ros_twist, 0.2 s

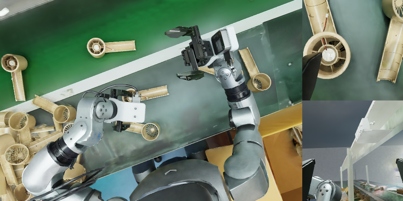R 292 -86 299, 10 74 66, 100 -7 -7, 80. L 211 62 92, -20 -34 -92, -91 42 5, 79. Camera 222 -10 699, -1 0 -100, -33 -94 0

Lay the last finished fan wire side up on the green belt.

right_twist: {linear: {x: 0.000, y: 0.000, z: 0.000}, angular: {x: 0.00, y: 0.00, z: 0.00}}
right_gripper: {position: 0.080}
left_twist: {linear: {x: 0.053, y: -0.010, z: 0.008}, angular: {x: 0.01, y: 0.07, z: 0.10}}
left_gripper: {position: 0.080}
